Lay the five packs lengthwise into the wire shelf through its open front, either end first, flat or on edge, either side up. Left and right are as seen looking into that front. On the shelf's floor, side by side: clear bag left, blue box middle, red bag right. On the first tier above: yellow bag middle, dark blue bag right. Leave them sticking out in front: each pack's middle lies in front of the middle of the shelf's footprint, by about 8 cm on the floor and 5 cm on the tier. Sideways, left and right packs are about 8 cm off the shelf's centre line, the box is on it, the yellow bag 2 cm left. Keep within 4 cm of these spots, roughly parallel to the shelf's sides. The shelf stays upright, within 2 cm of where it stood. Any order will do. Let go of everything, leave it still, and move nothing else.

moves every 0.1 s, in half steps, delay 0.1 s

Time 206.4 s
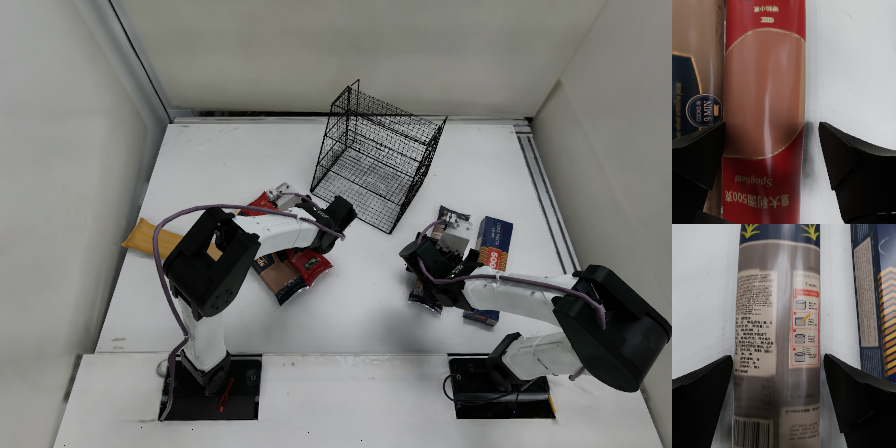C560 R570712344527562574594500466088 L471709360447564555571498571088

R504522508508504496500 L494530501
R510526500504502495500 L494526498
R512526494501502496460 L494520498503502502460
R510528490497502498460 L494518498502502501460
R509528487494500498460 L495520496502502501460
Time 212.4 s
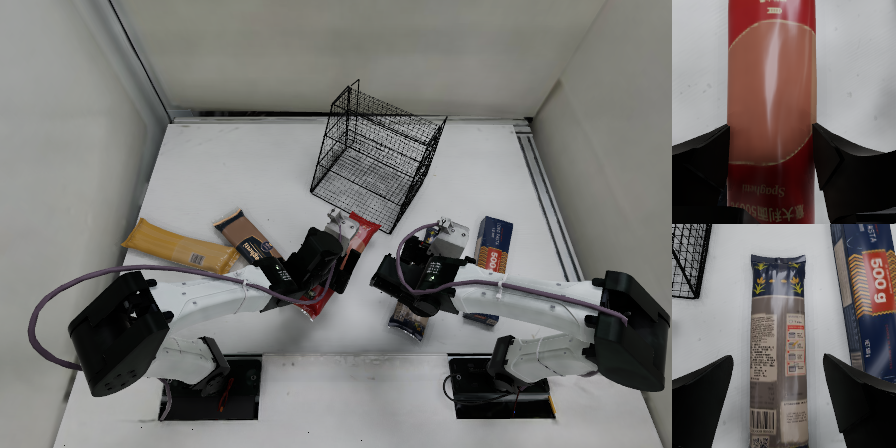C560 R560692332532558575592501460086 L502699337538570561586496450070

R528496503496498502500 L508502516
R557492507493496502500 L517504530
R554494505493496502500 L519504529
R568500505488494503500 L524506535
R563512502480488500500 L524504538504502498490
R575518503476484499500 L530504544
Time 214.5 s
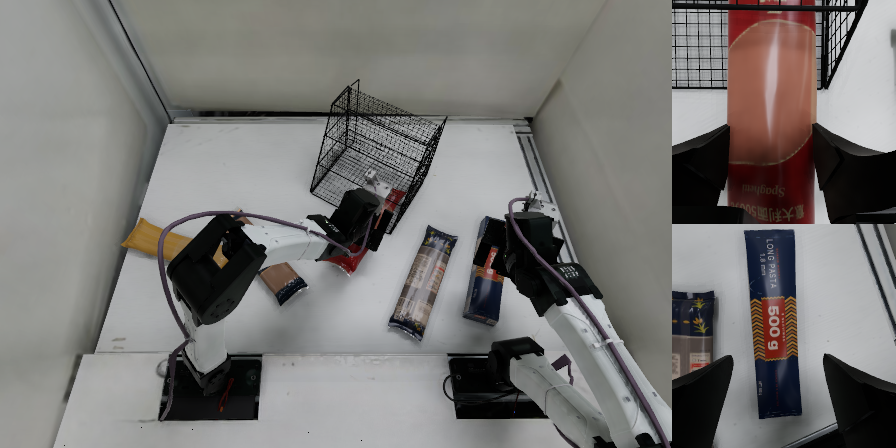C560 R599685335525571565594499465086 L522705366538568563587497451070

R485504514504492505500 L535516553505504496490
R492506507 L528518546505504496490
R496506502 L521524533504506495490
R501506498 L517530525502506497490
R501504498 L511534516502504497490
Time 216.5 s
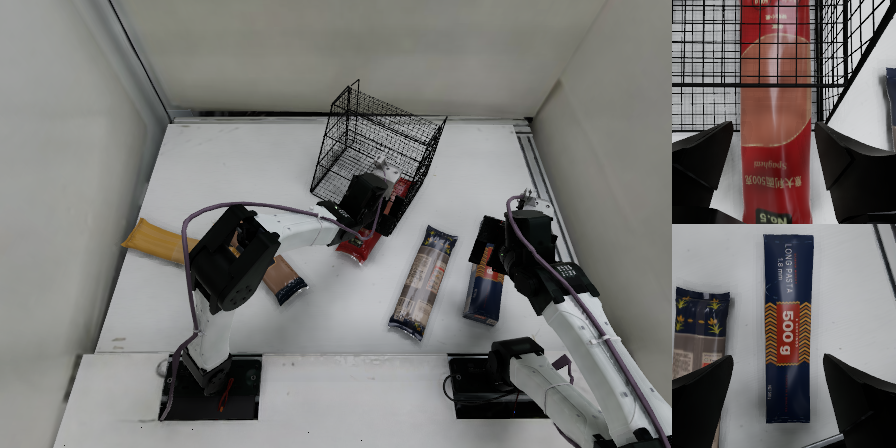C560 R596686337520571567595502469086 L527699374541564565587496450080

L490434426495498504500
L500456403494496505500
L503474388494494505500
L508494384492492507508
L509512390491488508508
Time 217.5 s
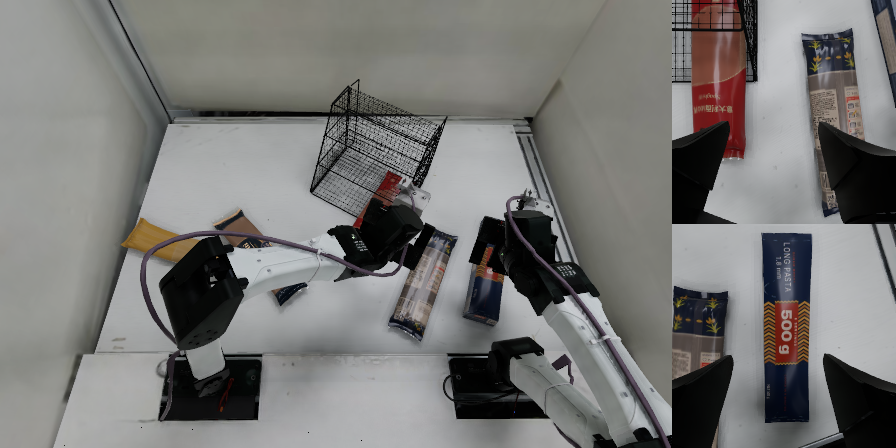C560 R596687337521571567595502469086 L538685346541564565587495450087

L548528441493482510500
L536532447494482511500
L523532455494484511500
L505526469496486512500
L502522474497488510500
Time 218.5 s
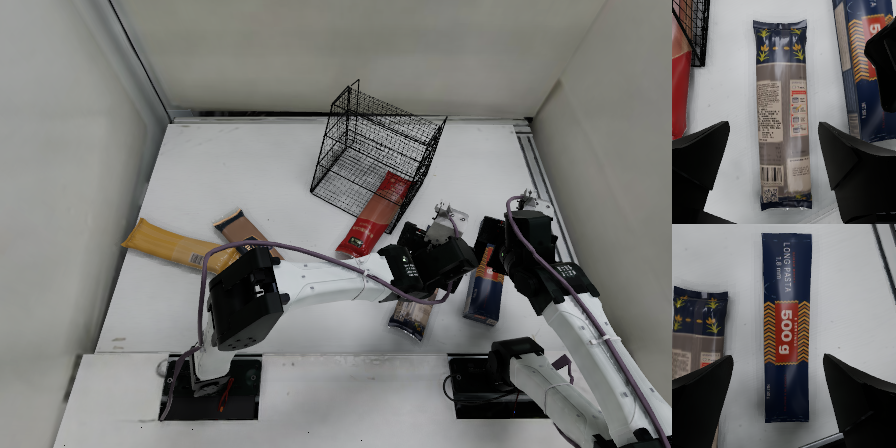C560 R596686337521571567595502469086 L554686334536566566590493457087

L498522479499492512500
L498520479500494510500
L493520482500494510500
L489520484500494510500
L487518488500494510500
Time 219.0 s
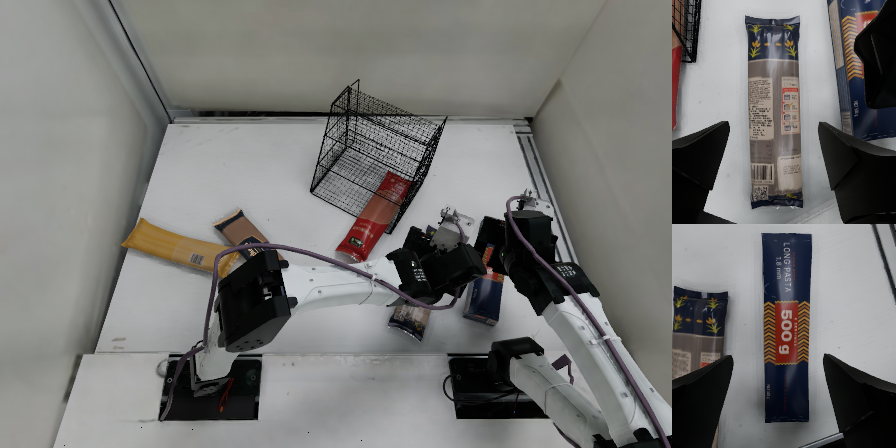C560 R596686337521571567595502469086 L556687332535567566591493459087

L487518491500494510500
L486518489500496510500
L487518491500496510500
L488516489500496510500
L492512491501498508500
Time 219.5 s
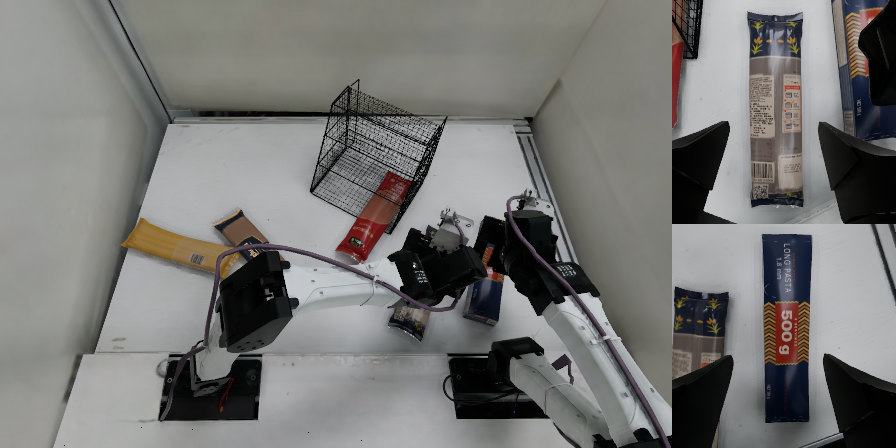C560 R596686337521571567595502469086 L555688331533567566591495460087

L494506495
L496500502
L498496503
L499496504
L500496503
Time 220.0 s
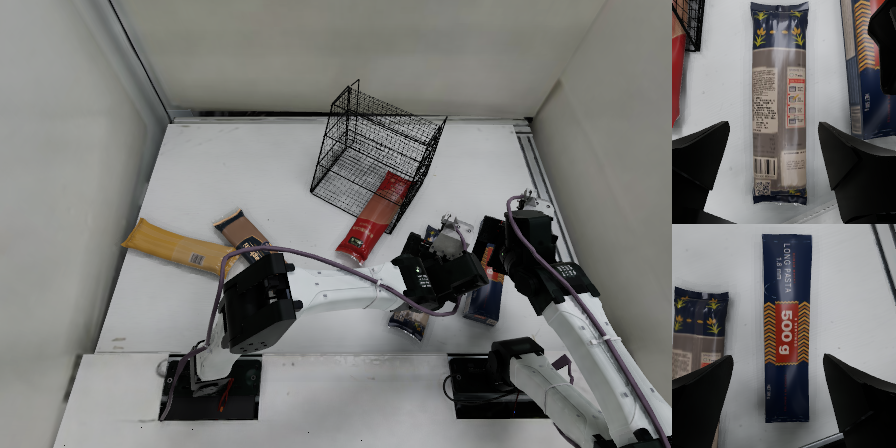C560 R596686337521571567595502469086 L555690330530568567592498461087

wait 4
R504528498 L504524505505500496500
R510556497500502500500 L508550509510500493500
R512586497 L510578510514500491500
R512610494 L508598509516500495500
R506590499 L514582508515502493500
R498572509 L516570505511502496500
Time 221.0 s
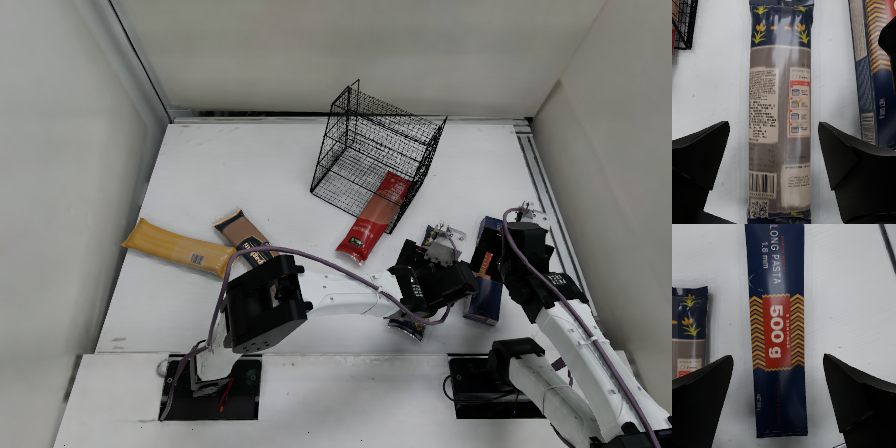C560 R599697335524572565594501465086 L555699332531564570592497462087

R492562514505494504500 L513560499508504496500
R490564510505494504500 L510552497507504498500
R490564503502494504500 L504556495
R490554503502494504500 L499556492
R490550503502494504500 L499552492
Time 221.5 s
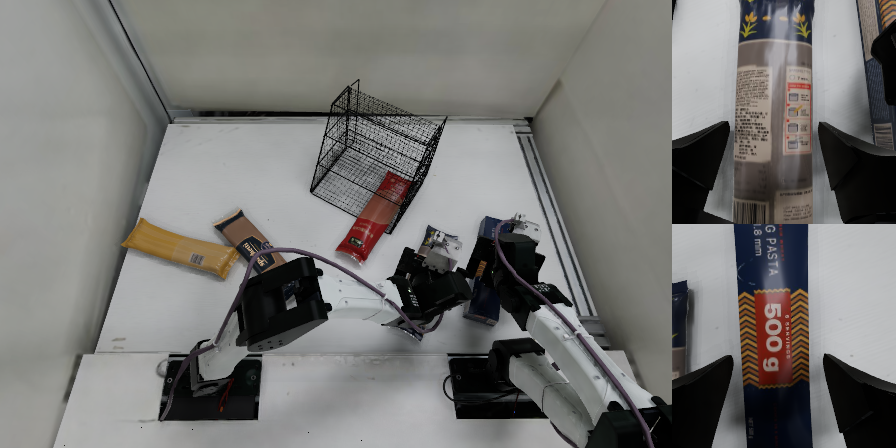C560 R600707336524571567594501465086 L557708333533560573592496462087

R492540501500494503460 L496544492
R493532500500496503460 L496540492
R491526498500496503460 L494534491502502504460
R494524495499496502460 L493530490502502504460
R494522495499496502460 L491530488501502506460
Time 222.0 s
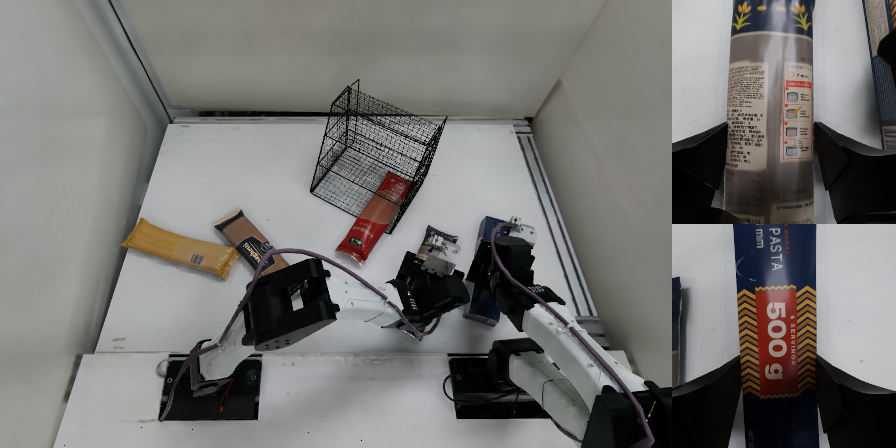C560 R599710337523571567594502466063 L557711333534559573592495462074

R494520495500496503460 L491530488499504504460
R494522495499496502460 L491528488499504504460
R494524495 L491528488499504504460
R494508495 L491528488
R494488495 L491530488
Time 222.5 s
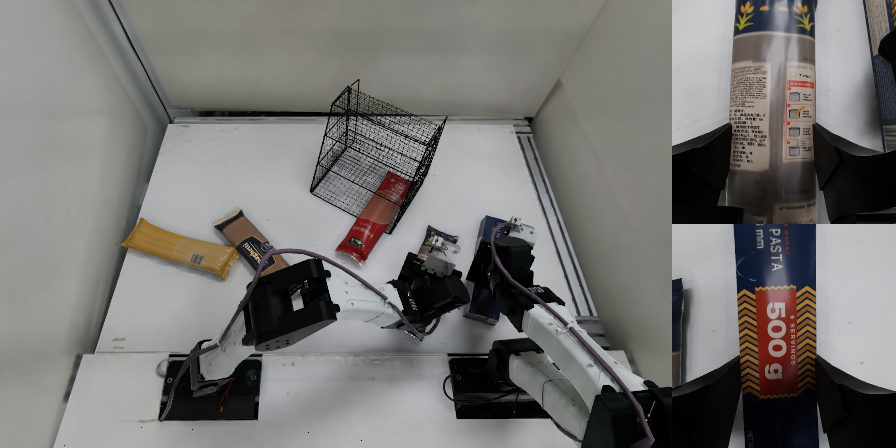C560 R599710337523570568594502466063 L557711333533559574592496462069

R494458495 L491514488499504504490
R493434492 L491500488496504505490
R494428495 L491496488496504505490
R495394506 L491460488495504506490
R495364516510498503490 L491422488495504506490
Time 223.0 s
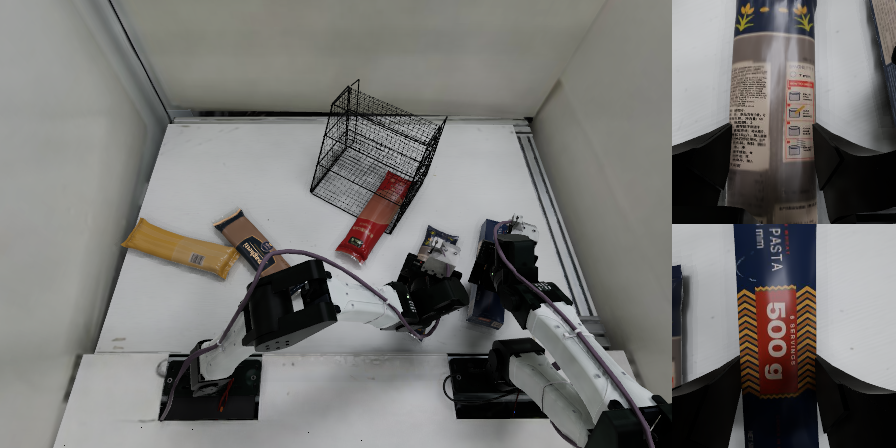C560 R599706334522575563594500467063 L557711333534557575592496462069

R496350522513498502490 L491374488495504506490
R497350525519500501490 L493330490
R499396519517500500490 L503336492499502494490
R500440510510500500490 L516350499505500484490
R500466507508500499490 L505350494508500476490
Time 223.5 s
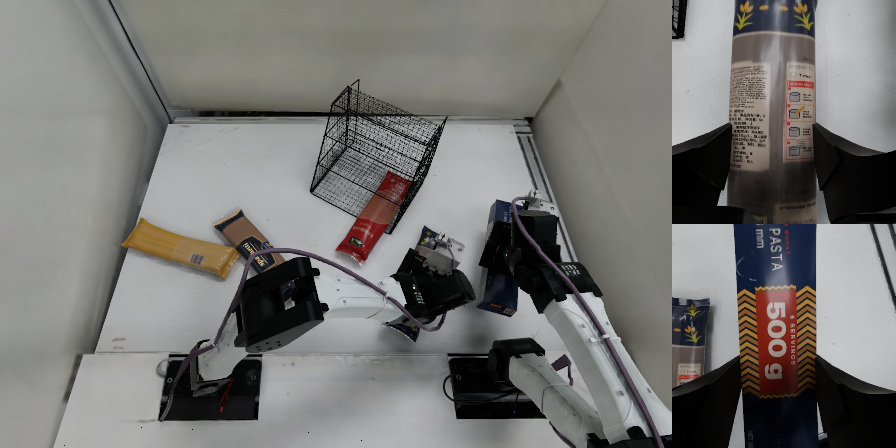C560 R599687335521574564594501467063 L553705331527566570591506460069

R499468512510500500490 L488350486508500476490
R499460522514500501490 L491358488508500476490
R498458526519500501490 L480348483507500473490
R497458528519500501490 L490370490507500473490
R498464523517500500490 L469384482507500478490
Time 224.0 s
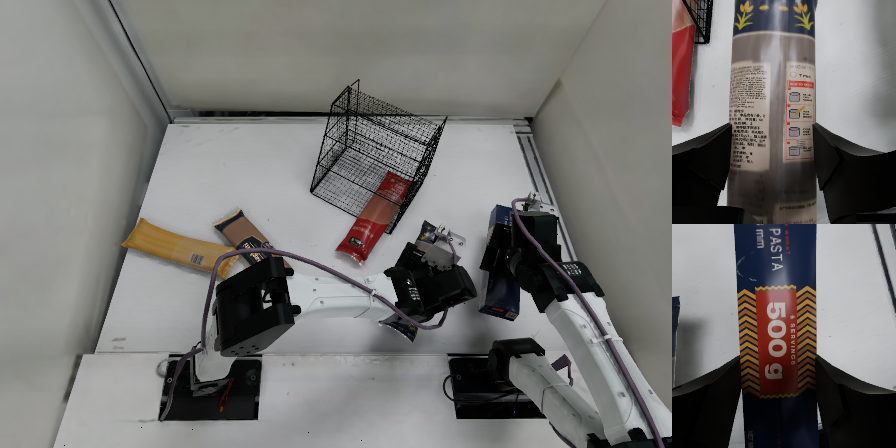C560 R599687334521576562594500467063 L549693328528565570591505458069

R499474519514500501490 L453390476508500479490
R499482514510500500490 L439390468507500480490
R500490510506500499490 L452392474507500478490
R501496506 L452388487506500475490
L444396498506498475490
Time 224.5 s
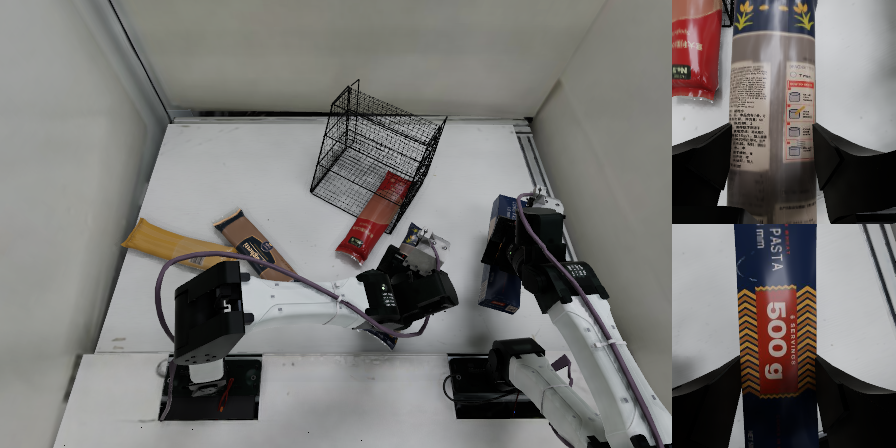C560 R599683336521572566594503467063 L538686323530566569590506456069

L427404501507500478490
L442414505505498479490
L442422522505500479490
L442430542506500482490
L428440554505502484490
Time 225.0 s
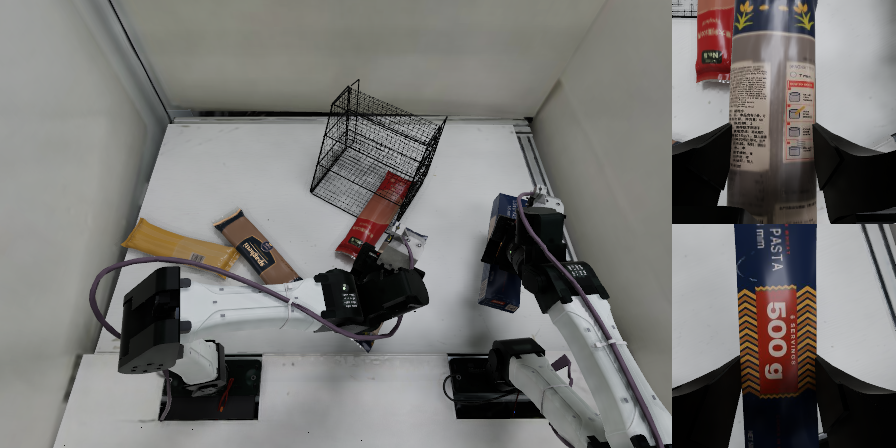C560 R599683337521571567595503467063 L526679321533566568589503455069

L444438548507502483490
L453434547507504480490
L458434546508506479490
L451440553507508480490
L460442550508506479490
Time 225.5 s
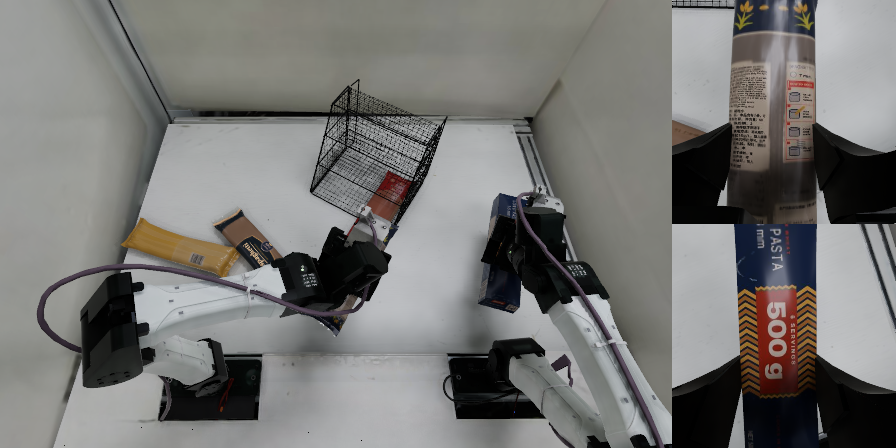C560 R599683337521571567595502468063 L511679328530569566589503455069

L461438553511508478490
L465438551511510478490
L456438557511512478490
L468436551514510478490
L466438552515510479490
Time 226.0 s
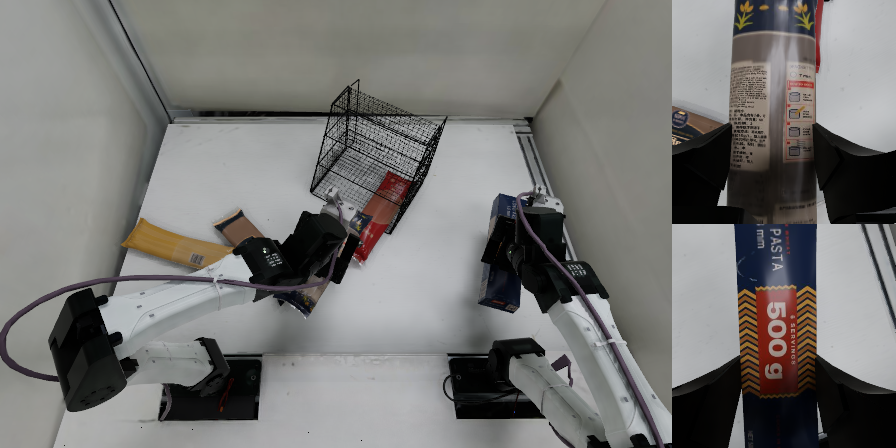C560 R599683337521571567595502468063 L496680336530572563590502456069

L468442551515514479490
L460448558515516479490
L470444555517512480490
L478458553520514480490
L486472552523516479490
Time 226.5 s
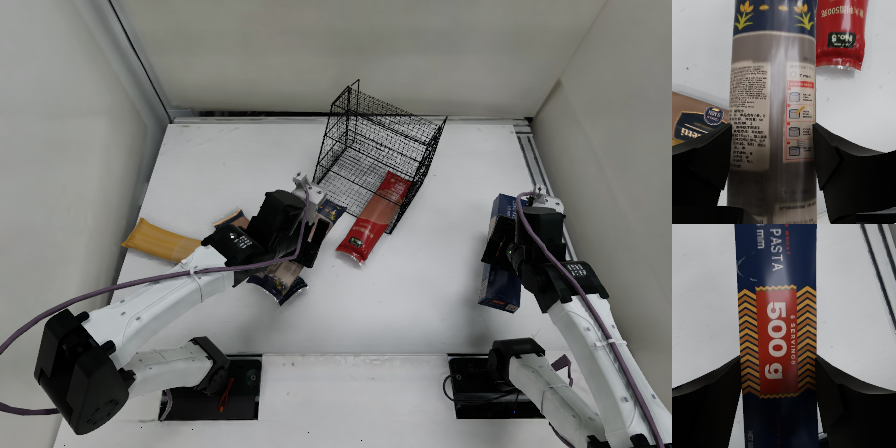C560 R599683337521571567595502468063 L483682343529575560590500457069

L482490554521516478490
L488480553524512481490
L500482554527512480490
L516484556531514478490
L520492557531514478490
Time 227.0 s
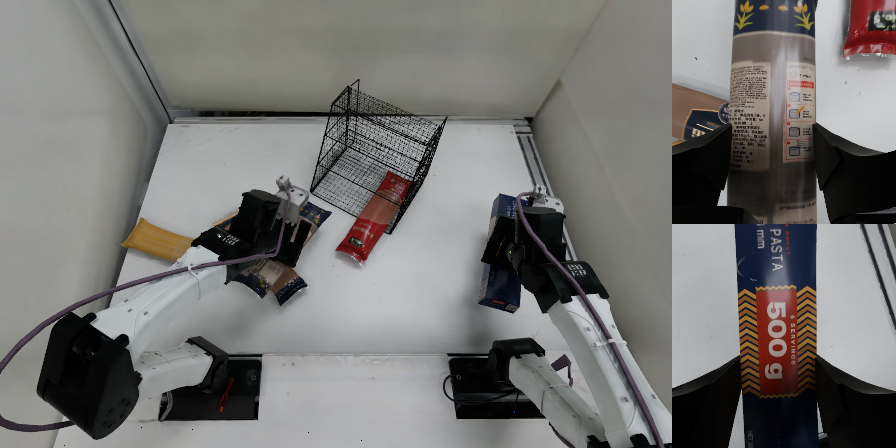C560 R599683337521571567595502468063 L474691346530576557589498455069

L516496556527510480490
L518478556529508481490
L523464557530508480490
L526456556531508481490
L524458555531508481490
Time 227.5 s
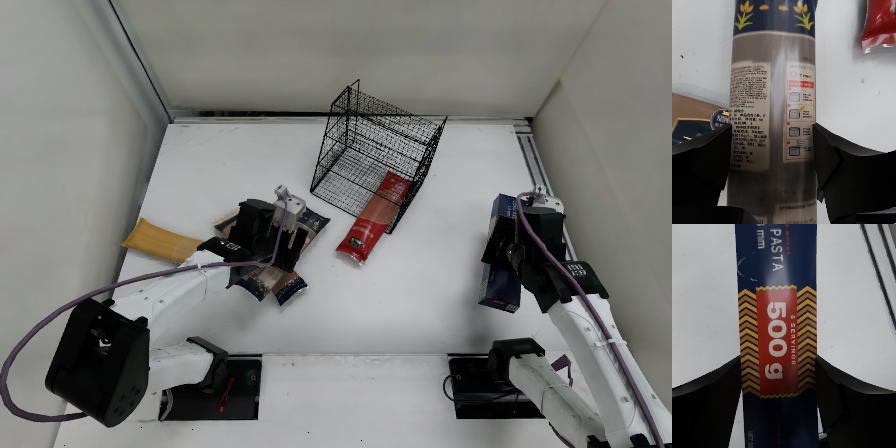C560 R599683337521571567595502468062 L472700347532576556588497453069

L522462551527508483490
L520464547526508485490
L520462547525508483490
L520460550527508483490
L522458548527506483490
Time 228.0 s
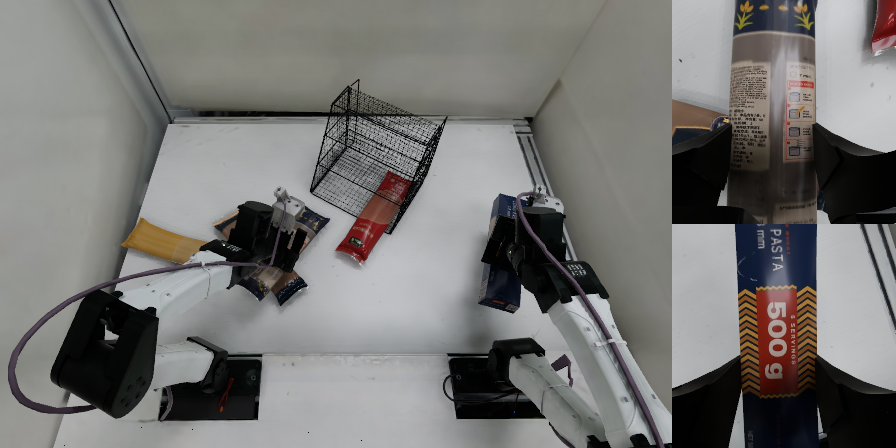C560 R599683337521571567595502468062 L472704349533575557588497453069

L523454547527506483490
L524448545526506485490
L524444545526506485490
L525444543525508483490
L524444542525506483490
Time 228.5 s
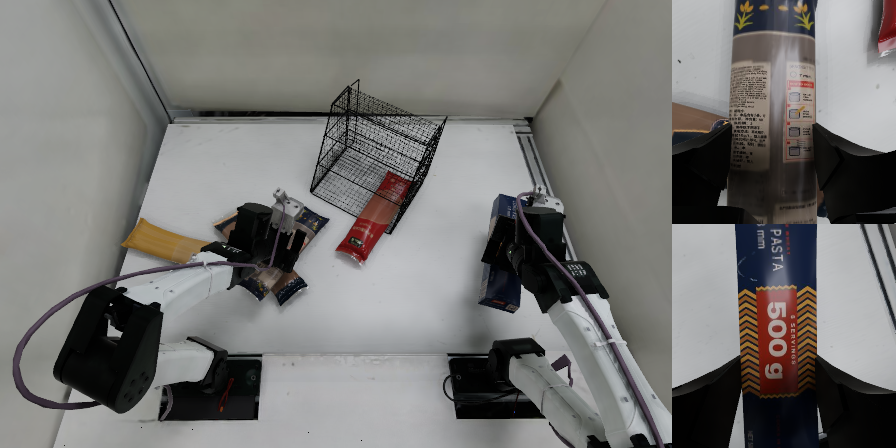C560 R599683337521571567595502468062 L471705349534575557588497453069

L524444542525506483490
L522446541525506486490
L520450537521506488490
L515456531519504491490
L512464524515502493490
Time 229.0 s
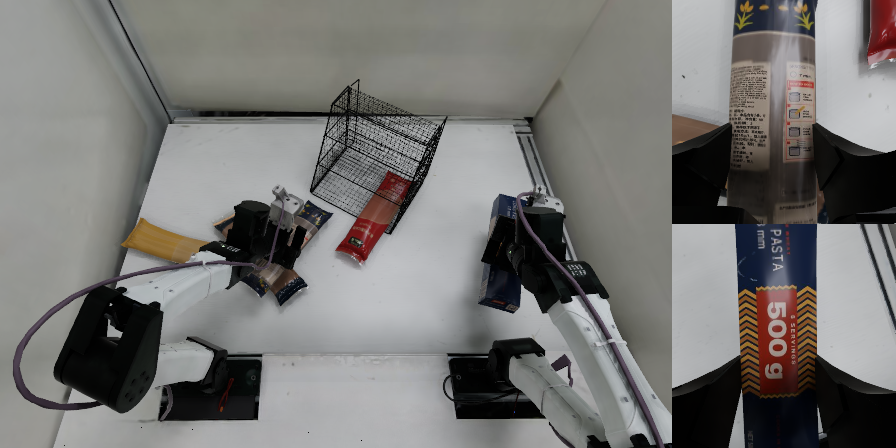C560 R599683337521571567595502468062 L473703352538570560587495450069

L507468520511500496490
L505474516510498497490
L503480512507498498490
L501490506
hold
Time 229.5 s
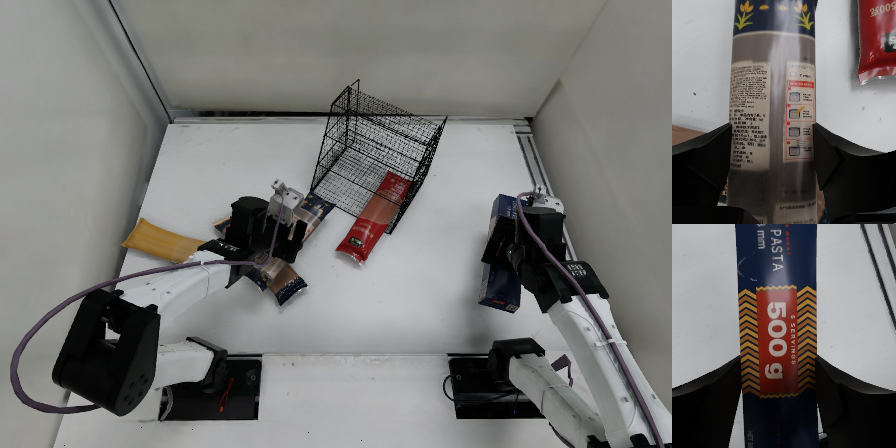C560 R599683337521571567595502468062 L474698355541566564586496449069

L498504499
L500504497
L500504497
L498504499
L496504499
L496504499
L498504499
L500504497
L500504497
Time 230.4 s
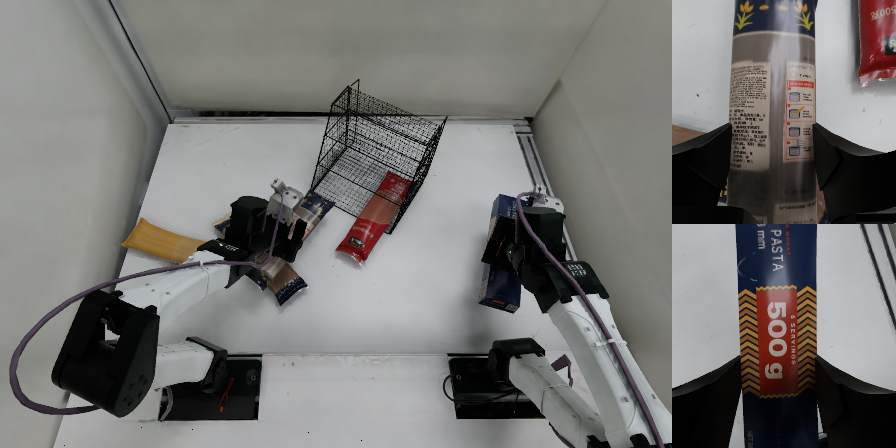C560 R599683337521571567595502468062 L474698355540565564586496450069

L500504497
L500504497
L509506514
L519508529
L529512549
L538514560501502498490
L546512569
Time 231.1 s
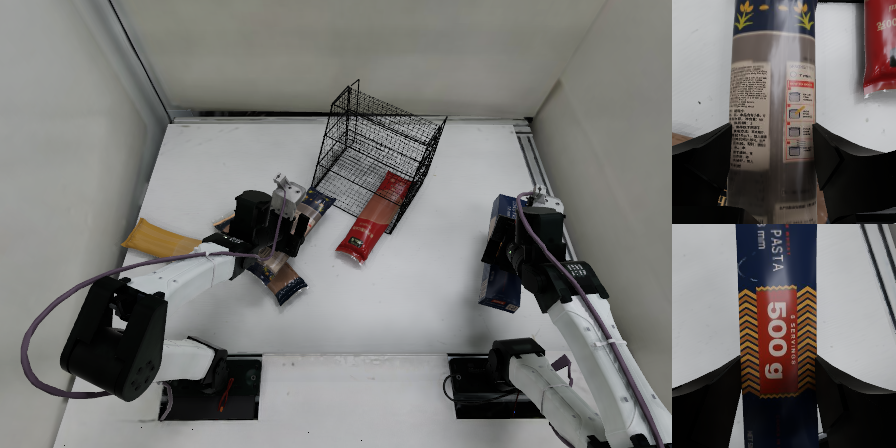C560 R599683337521571567595502468062 L476699359539567564587496451069

L553508576505502496490
L557502584508502496490
L559498588508502496490
L548498570507502498490
L546504569507502498490
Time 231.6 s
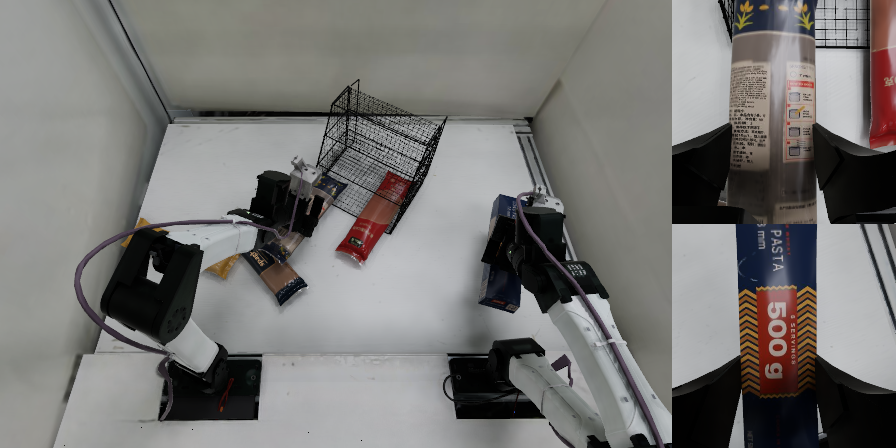C560 R599683337521571567595502468062 L484701374539566564587495451069

L546510569507502498490
L540514554
L542520558
L545522560
L538516550505502496490
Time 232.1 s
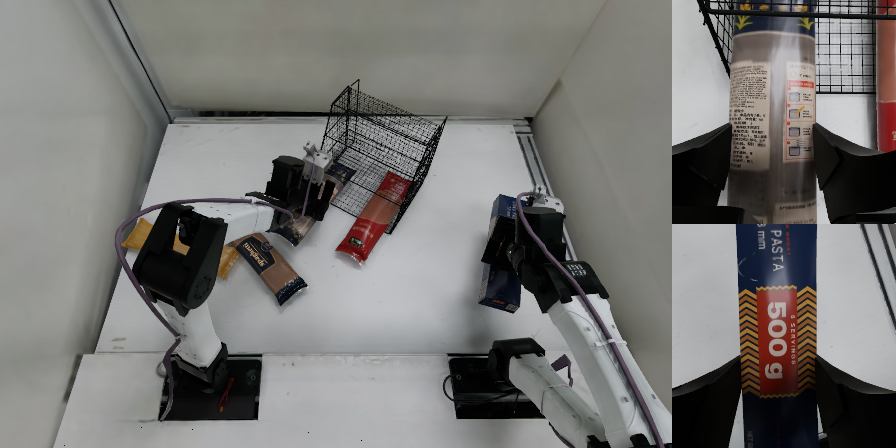C560 R599683337521571567595502468062 L490703386540565565587496451069

L539516548505502496490
L536516542505502496490
L538518546505502496490
L541522545507502498490
L531530528
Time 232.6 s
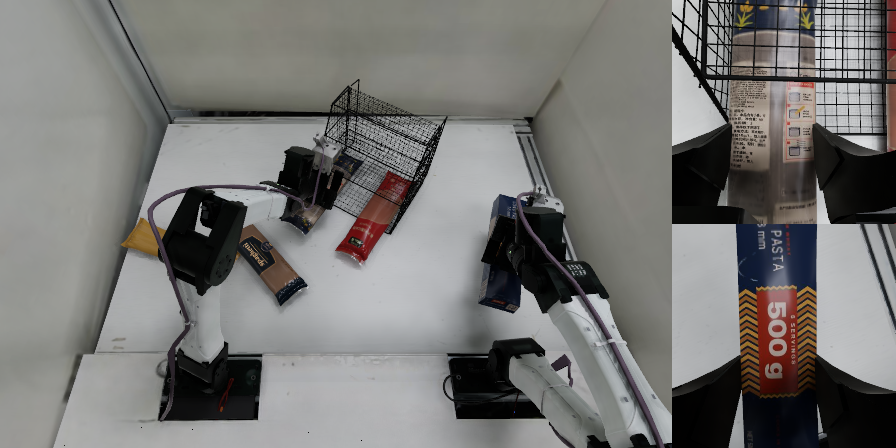C560 R599683337521571567595502468062 L495707396540563566587495451069

L524536515
L516540509
L511540506
L507538500502502501514
L504534495499502502511
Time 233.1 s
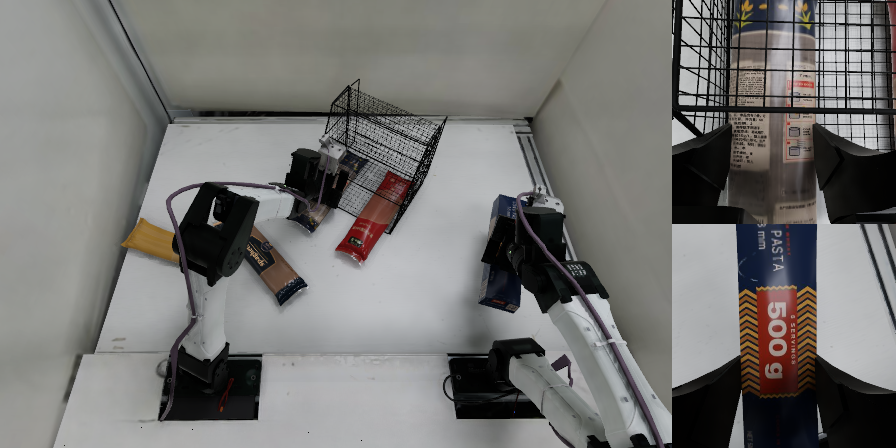C560 R599683337521571567595502468062 L498711400542561568587495450069

L502532491496502502511
L494538488494500505500
L489548482490500507500
L485556477486500509500
L485556477486500509500
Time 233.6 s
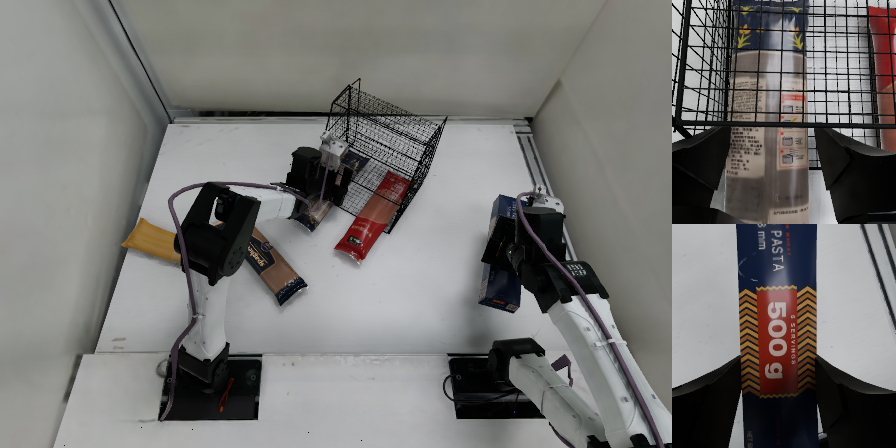C560 R599683337521571567595502468062 L501707402545555570586495449080

L483534473486500509500
L482510467486500509500
L480478463486500509500
L477448461487500508500
L478412462491500506500
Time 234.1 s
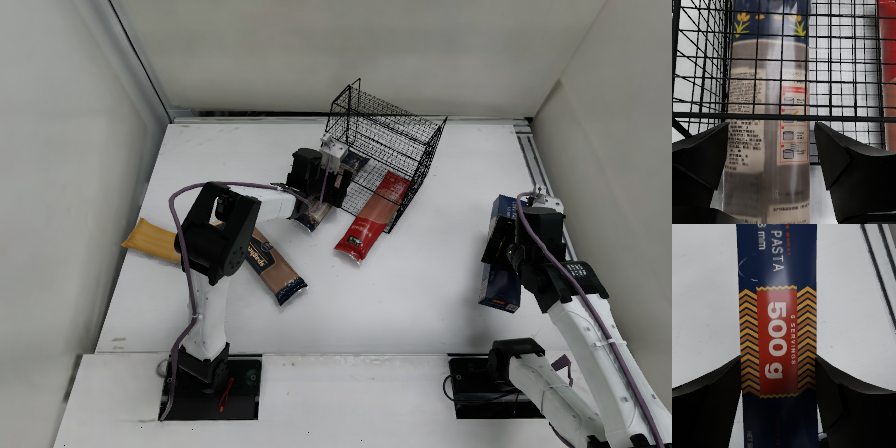C560 R599683337521571567595502468062 L500709400543559568586495450080

L472386464498496503500
L466380465499490502500
L462396467499486502500
L444428461494472501500
L428454457493460500500
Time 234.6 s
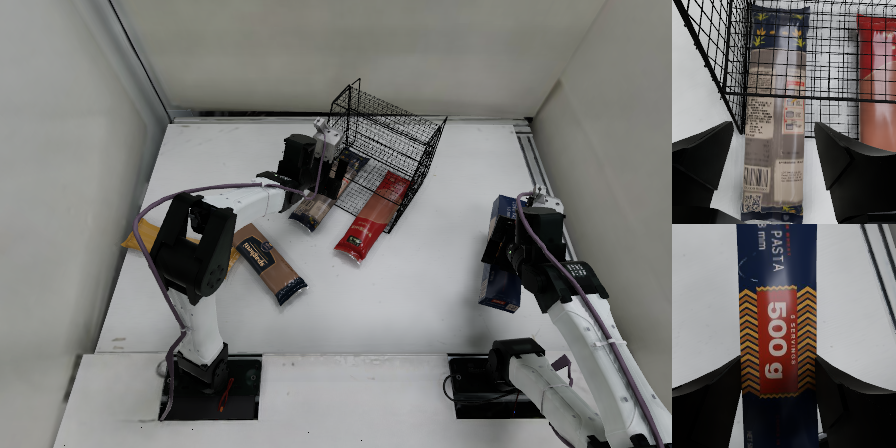C560 R599683337521571567595502468062 L496692396539559571588497453080

L412474450493450500508
L400490444490444500508
R475492497500498500490 L393498443489440502506
R450484493500494500490 L389498445490438500500
R427476488500492500490 L396502446490442500500
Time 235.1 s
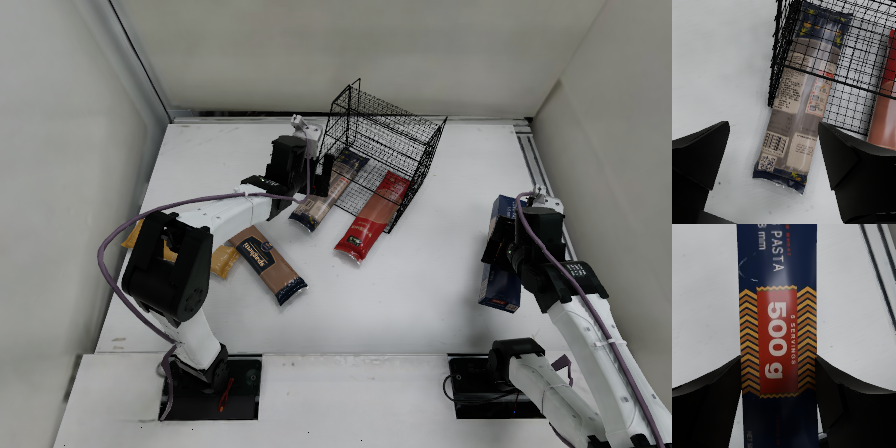C560 R598683337521571567595501468062 L483686391520559579597497478087

R415466487500494503490 L403504446490446500500
R422452487503502502490 L409508448490452500500
R428444489506508502490 L415512447490454500500
R434444489507510500490 L414514444490456500500
R436450485506510499490 L417514444490456500500
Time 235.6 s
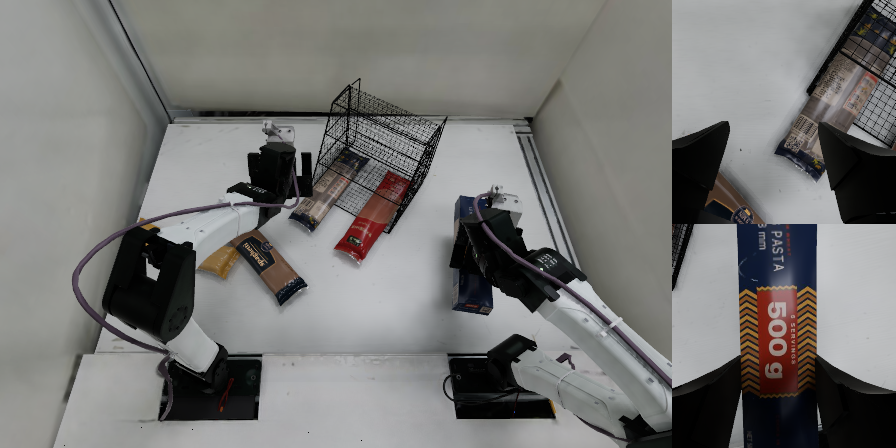C560 R578680335511573568598502482062 L469685386498559581600496506087

R461460486505512496490 L431512449490466500500
R462460487504512495490 L431512449489466502500
R462458487505510494490 L429514448489466502500
R451452486504508491490 L424516441489462502500
R461456489506506492490 L432516445489466502500
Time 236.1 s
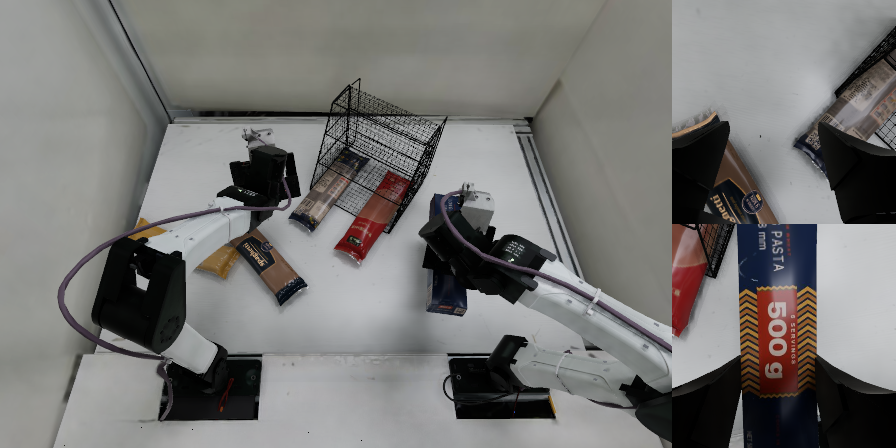C560 R562676333508573568599504484062 L460684382484560578597495524087

R462460492506506492490 L430516443489466502500
R465462494504508491490 L430516443489464502500
R456460495505506486490 L423518439489462502500
R464464496506506489490 L433518443489466502500
R461468499507506490490 L432516440489466502500
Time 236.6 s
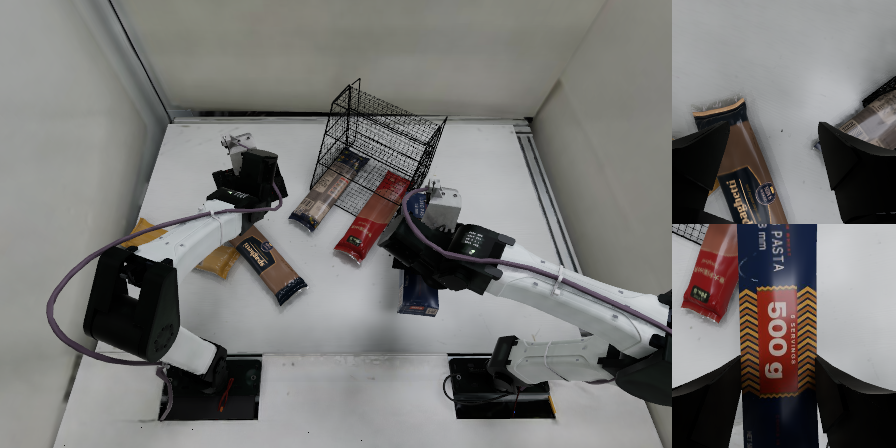C560 R546672331504573568599505488062 L450685377471561573591494541087

R466472502507508488490 L431516439488466503500
R455472507506508485490 L426518435488462503500
R464474508508506486490 L432518440488468503500
R464482511507508488490 L433518439488466503500
R468484516507510488490 L431518435488466503500
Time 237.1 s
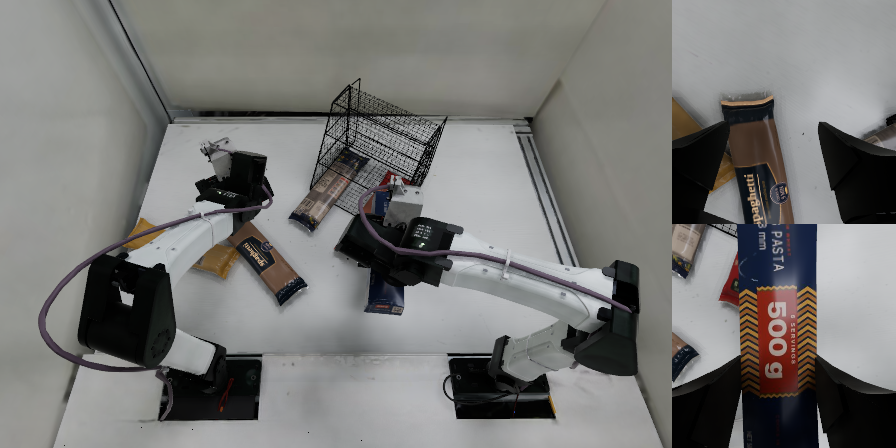C560 R531671332503574567599506489062 L441685373460563567582493556087

R456486522506510485490 L427518431488462503500
R469486519508508486490 L435516437488466503500
R469490519506508485490 L436516435488466503500
R473492520506510485490 L434516434488466503500
R460490528505512486490 L429514431488462503500
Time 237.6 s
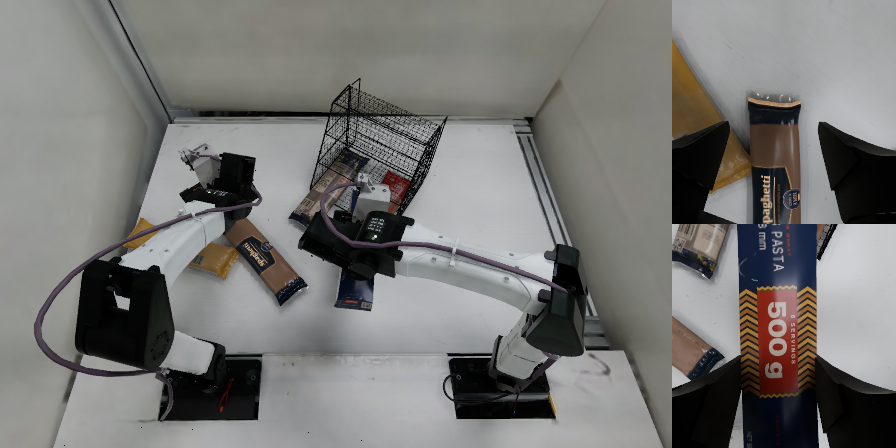C560 R517674335504575566599506487062 L432686368450564558571493570087

R471492523507510488490 L437512437489468504500
R477502521505510484490 L437510434489466504500
R479506519503512482490 L437510434489466502500
R467506525502514484490 L431510429489462502500
R479504522503512485490 L441508435488468503500
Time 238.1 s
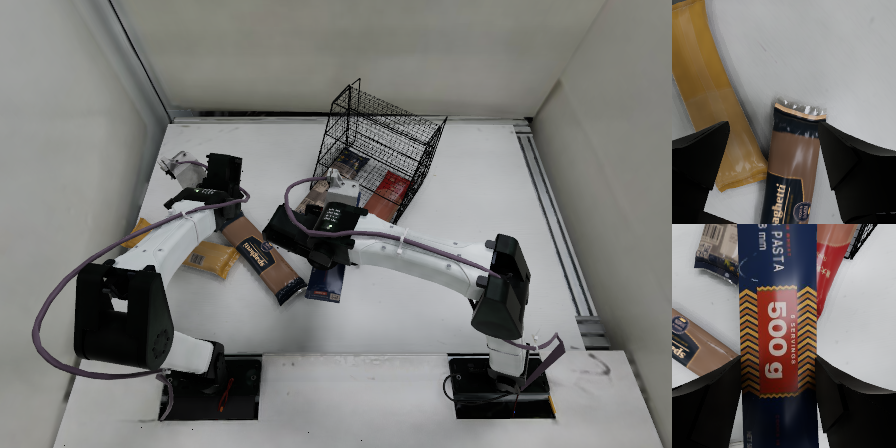C560 R503678340506576565598507482062 L423687363441566548558493581087

R501522518499518484490 L441506435488466503500
R522528514496520482490 L445502437490468503500
R525530516496524485490 L442500437490466503500
R523528517496522485490 L445498442490470503500
R534514510496518485490 L462496450490478503500
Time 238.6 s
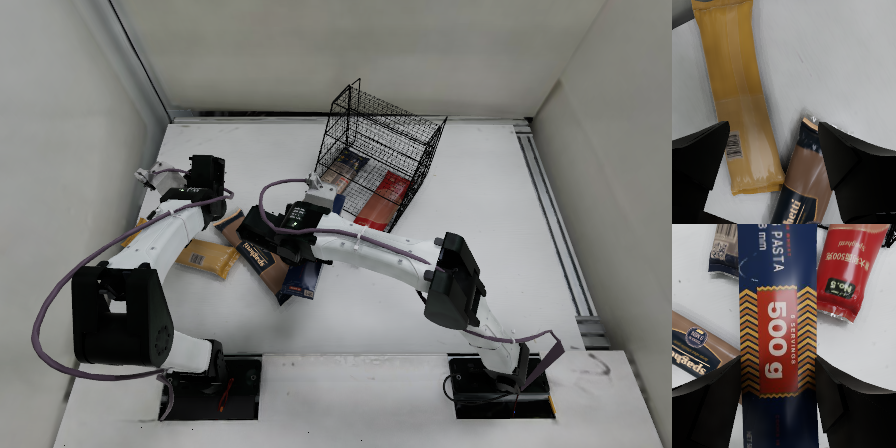C560 R493688344511576564596507475062 L413688358435567535543493590087

R541506508496516485490 L468494456492480504500
R548500503495514486490 L472492460492482504500
R546498502495514486490 L471492461492482504500
R544502500493514485490 L471492461492484504500
R546506499493512485490 L474494461491484506500
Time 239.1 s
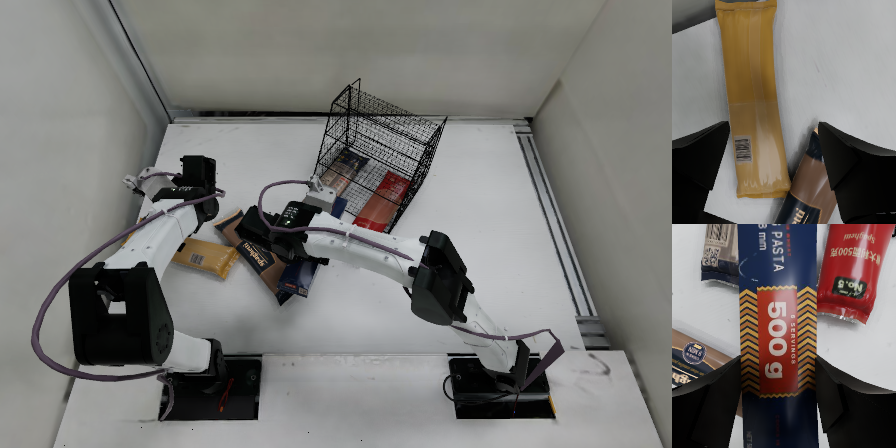C560 R492693346515577562594508468062 L409688355433568530534493594087

R544506498493512485490 L476496462489486504500
R545500496493510485490 L476496462489486504500
R548502496493510482490 L476496462489486504500
R546502494493508482490 L480496466489488504500
R546498494493508482490 L485498467489492504500
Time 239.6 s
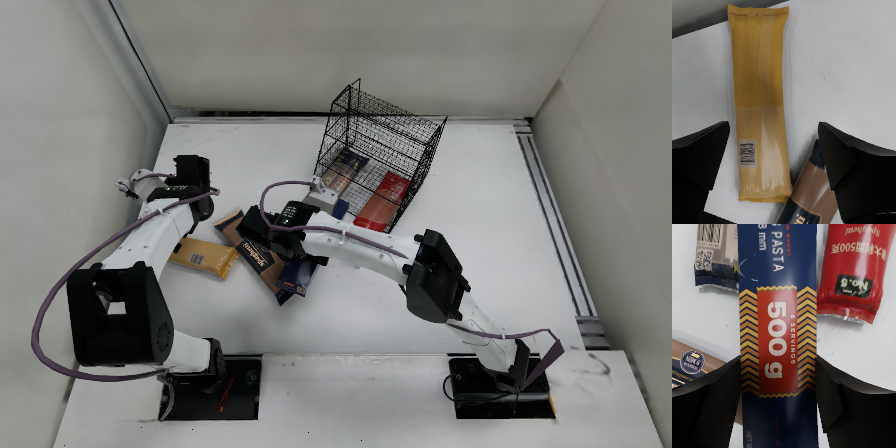C560 R493696347517578561593508464062 L407688353432568527530492595087

R546490492495506484490 L488496469489492504500
R545484493495504484490 L488498469489494504500
R544484490495504484490 L488498469489494504500
R544482490495504484490 L488498469488494506500
R543482492496504485490 L490498470489494504500
